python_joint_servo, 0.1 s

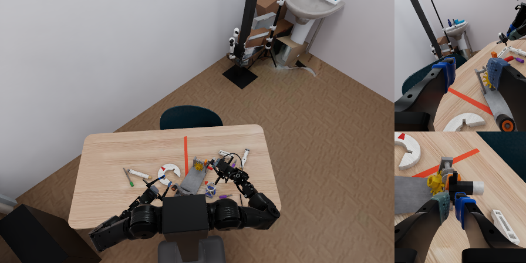R joints 4 61 -24 96 28 22 4, 302 -154 175, 64 56 -52, 74 -63 23, 8. L joints 9 -59 41 100 -18 6 -50, 220 93 239, 66 -74 13, -67 -66 -34, 38. Camera -162 -38 1334, 50 -3 -86, -8 -100 -1
right.servo_j([0.061, 1.058, -0.420, 1.672, 0.491, 0.391, 0.066])
right.gripper.move(0.008)
left.servo_j([0.150, -1.031, 0.712, 1.750, -0.312, 0.112, -0.866])
left.gripper.move(0.038)

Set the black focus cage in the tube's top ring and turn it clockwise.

right.servo_j([0.020, 1.092, -0.422, 1.692, 0.338, 0.369, 0.228])
right.gripper.move(0.000)
left.servo_j([0.149, -0.938, 0.748, 1.720, -0.217, 0.159, -0.988])
left.gripper.move(0.037)
